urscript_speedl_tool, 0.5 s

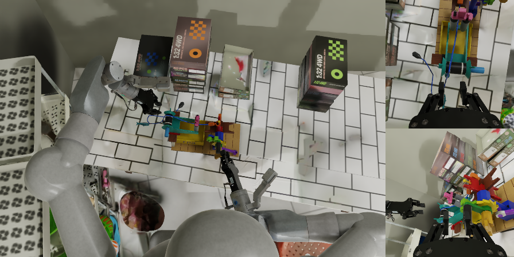R 129 1045 329, -26 10 96, 51 86 5, 23. L -110 1026 500, 51 86 0, 0 0 -100, 25. Camera 1236, 1 93 38, 100 -2 0

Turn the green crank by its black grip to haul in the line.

speedl(in_tool([-0.032, 0.014, 0.007, 0.01, 0.18, 0.30]), a=5) # right
rq_move(168) # right
speedl(in_tool([0.000, 0.000, 0.000, 0.00, 0.00, 0.00]), a=5) # left
rq_move(161) # left
